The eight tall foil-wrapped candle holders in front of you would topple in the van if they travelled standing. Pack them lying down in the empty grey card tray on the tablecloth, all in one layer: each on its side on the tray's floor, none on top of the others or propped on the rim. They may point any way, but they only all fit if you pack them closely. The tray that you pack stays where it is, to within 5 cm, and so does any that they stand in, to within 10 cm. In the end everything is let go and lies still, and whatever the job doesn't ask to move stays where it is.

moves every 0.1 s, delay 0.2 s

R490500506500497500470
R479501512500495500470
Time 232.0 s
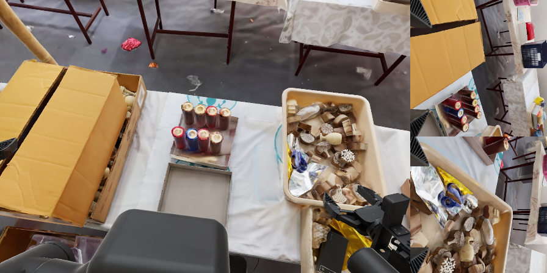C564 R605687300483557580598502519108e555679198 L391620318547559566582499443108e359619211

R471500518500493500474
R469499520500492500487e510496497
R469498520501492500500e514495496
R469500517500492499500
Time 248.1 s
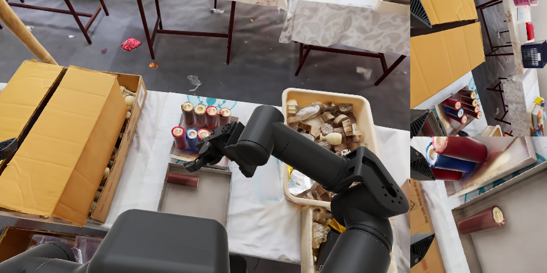C564 R488688327446583516450485415078e582629274 L391620318547559566582499443108e359619211

R519490525492518505500
R518495523492517505500e505495498
R518499521492516505500e505495498
R518502520491516505500
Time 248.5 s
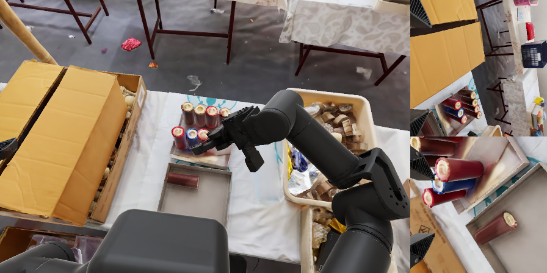C564 R495684336445581520432471432078e583628274 L391620318547559566582499443108e359619211

R516503518490516506500
R514505515489515507500
R512505513489515507500
R510506512489514507500
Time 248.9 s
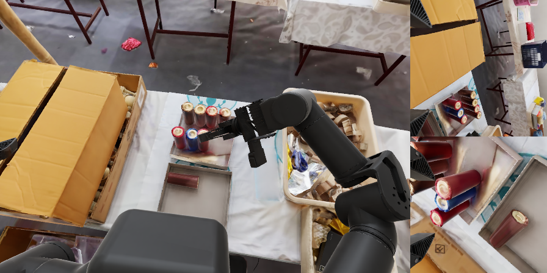C564 R501684344442579521423456454078e584628273 L391620318547559566582499443108e359619211

R509507510488514507500
R508508509488514507500
R506509507487513507500
R505509504487512506500
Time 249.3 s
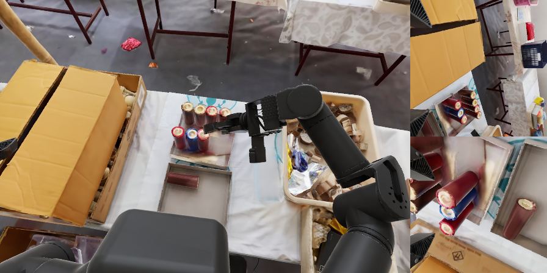C564 R505686348438576521421442479078e583630273 L391620318547559566582499443108e359619211

R505508504487512506500
R504508503486512506500
R504509503486512506500
R502508502486511506500
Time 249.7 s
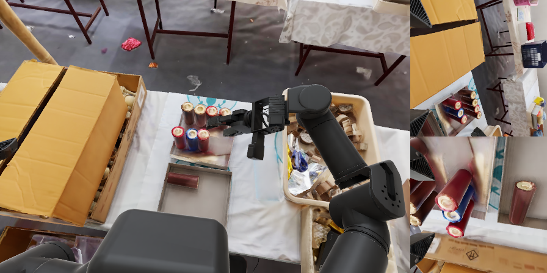C564 R507687350434573518426433505078e582632273 L391620318547559566582499443108e359619211

R503508501485511506500
R502508500485511506500
R502508500485511505500
R501508499485511505500
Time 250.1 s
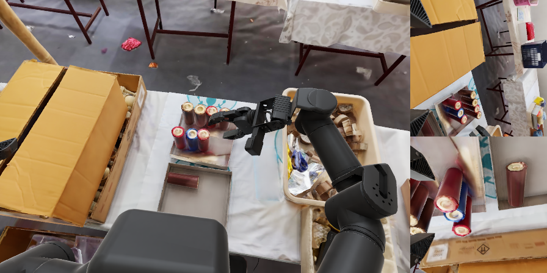C564 R508689352430570514436429531078e581634273 L391620318547559566582499443108e359619211

R501507499485511506500
R501507498485510505500
R501507499485510504500
R501506498485510505500
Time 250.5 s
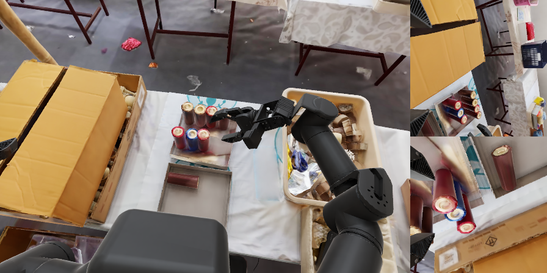C564 R508690352426566511449434556078e581637271 L391620318547559566582499443108e359619211

R501506497485510505500e501512492
R501506497484510504500e501512492
R498502499484510506500
R499503499485510505500
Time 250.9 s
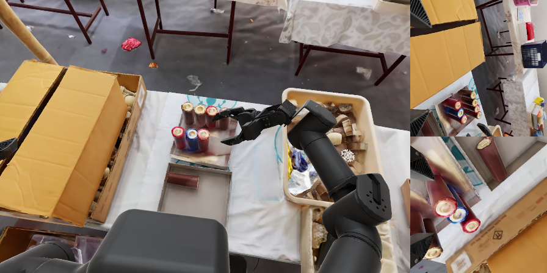C564 R509692352423564508464447577078e581640269 L391620318547559566582499443108e359619211

R500504498485510504500
R500503497484509504500
R499503498484509504500
R499502499485510503500
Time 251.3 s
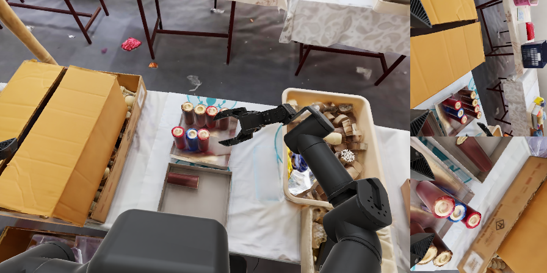C564 R509693352420560506480465591078e582642267 L391620318547559566582499443108e359619211

R499502498485509503500
R499501498484509503500
R499502499484509503500
R499501499489507502500
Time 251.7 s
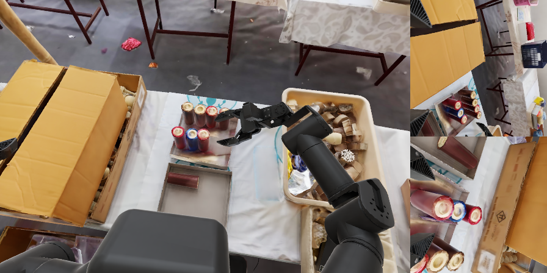C564 R509694352418557504496487599078e583642266 L391620318547559566582499443108e359619211

R499500499492505502500
R499499500496502501500e498504499
hold
R498499499
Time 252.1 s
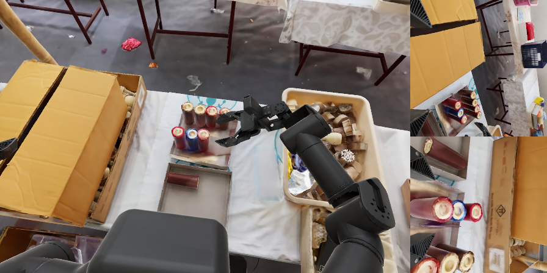C564 R509695352418556503504500600078e583642266 L391620318547559566582499443108e359619211

hold
hold
hold
hold
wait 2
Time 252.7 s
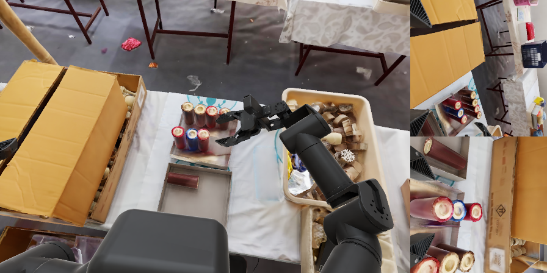C564 R508695352417556503503500600078e582643266 L391620318547559566582499443108e359619211

hold
R495508501
R490517501
R484527501
R482533500
R487523499
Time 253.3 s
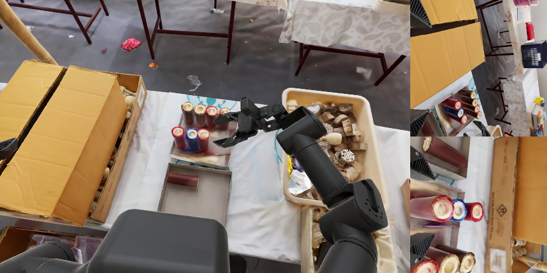C564 R505700353417556503503499600078e579645267 L391620318547559566582499443108e359619211

R488522499
R486527502
R485527499
R489521499
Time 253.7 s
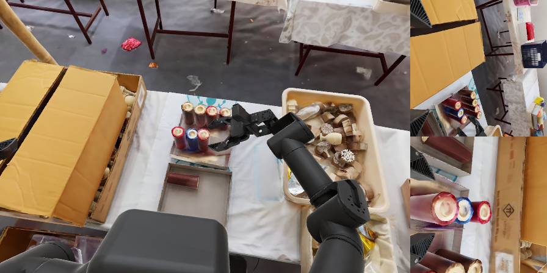C564 R499710353417556503503499600078e574649269 L391620318547559566582499443108e359619211

R495512500500501500460
R497508500500500500460
R499504500500500500460
R499501500500500500475
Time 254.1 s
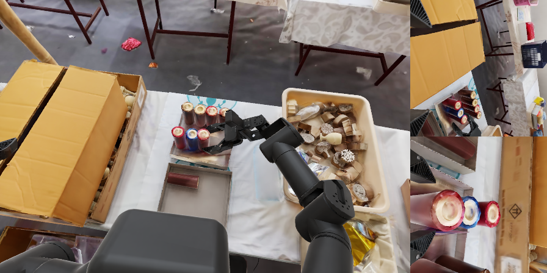C564 R497716353417556503504500600052e569651270 L391620318547559566582499443108e359619211

R503497499500500500485
R506495499500500500485
R511490499500500500485
R514485500
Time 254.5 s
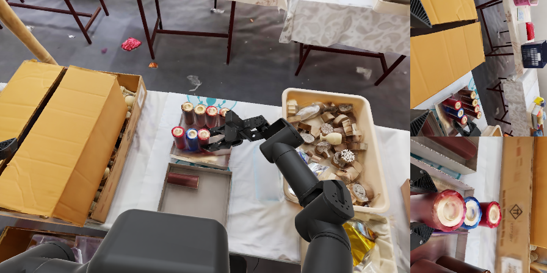C564 R498715352417556503503500600042e570651269 L391620318547559566582499443108e359619211

R509475500
R502468499502500499490e517496491
R498477500e509499494
R498490500
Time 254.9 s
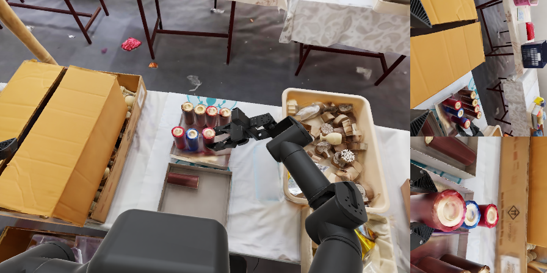C564 R501707351418557503503500600042e575650267 L391620318547559566582499443108e359619211

hold
hold
hold
hold
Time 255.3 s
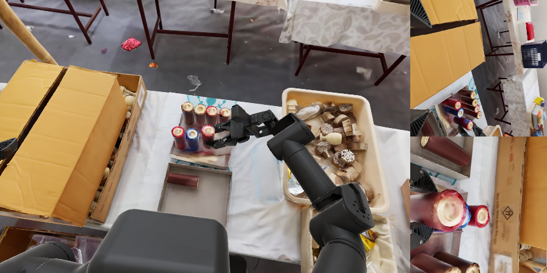C564 R501705351418557503503499600042e579648265 L391620318547559566582499443108e359619211

R495483493504497497490
R492467486509495494490
R488465478513492492490
R487473472514491490490
R485483468513490491490
R485489468513490492490
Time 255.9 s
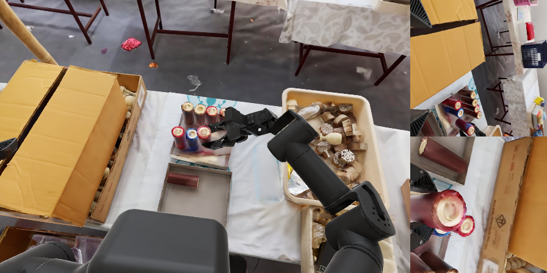C564 R497694343424565506493484598042e586645262 L391620318547559566582499443108e359619211

R491496477509494495490e507502489
R490498476509493495490e506504489
R487501471511491494490
R489500478508493496490
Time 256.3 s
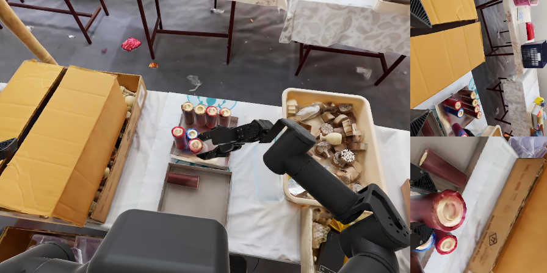C564 R493691332430571508480469593042e591643257 L391620318547559566582499443108e359619211

R490504478508493497490
R489506475512490495490
R485509468513487496490
R486509471513487497490
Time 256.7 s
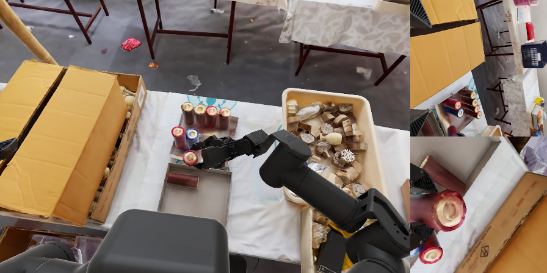C564 R488692323434574511466457584042e593643254 L391620318547559566582499443108e359619211

R489511472513488497490
R489511475513487497490e502506489
R491512477512487498490e501507491
R491511480513488499490
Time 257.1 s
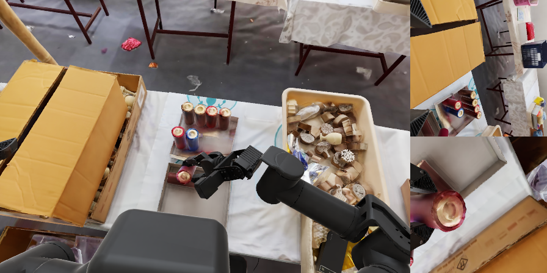C564 R483695312435574515450443565042e595644250 L391620318547559566582499443108e359619211

R493510484513488498490
R494509484513488498490
R495508489514488498490
R496508490513488497490
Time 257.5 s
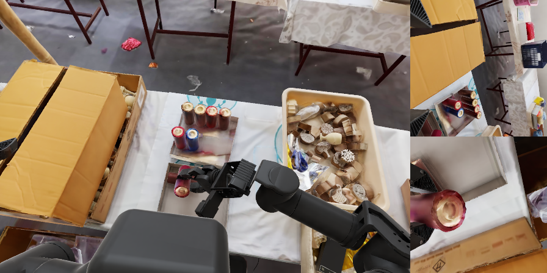C564 R479698306434572518439433542042e595645248 L391620318547559566582499443108e359619211

R497507493513488497490
R498506494514488498490
R499506496514488497490
R500506496513488497490
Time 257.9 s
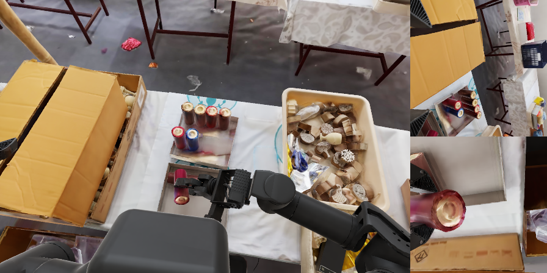C564 R477701302432570521431429515042e596644248 L391620318547559566582499443108e359619211

R499504498513487497490
R499504498513487496490
R499503500513487496490
R499503499512486497490e497501504
